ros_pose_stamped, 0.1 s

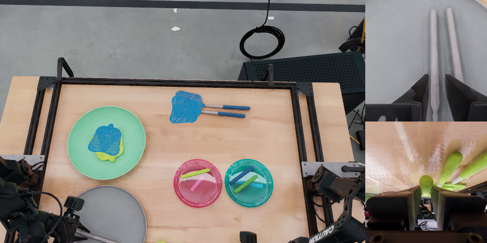R -230 -162 31, 1 80 -60, -100 2 1, 12. L -158 253 43, -18 -64 -75, -96 28 -1, 16. Camera -189 -28 1021, 37 0 -93, 2 -100 1
right_pose: {position: {x: -0.2304, y: -0.1620, z: 0.0308}, orientation: {x: -0.624, y: 0.641, z: 0.316, w: 0.317}}
right_gripper: {position: 0.0122}
left_pose: {position: {x: -0.1575, y: 0.2527, z: 0.0429}, orientation: {x: 0.560, y: -0.750, z: 0.216, w: 0.278}}
left_gripper: {position: 0.0161}

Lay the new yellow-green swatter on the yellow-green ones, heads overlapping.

right_pose: {position: {x: -0.2303, y: -0.1613, z: 0.0128}, orientation: {x: -0.624, y: 0.640, z: 0.318, w: 0.316}}
right_gripper: {position: 0.0000}
left_pose: {position: {x: -0.1574, y: 0.2528, z: 0.0427}, orientation: {x: 0.560, y: -0.750, z: 0.216, w: 0.278}}
left_gripper: {position: 0.0167}
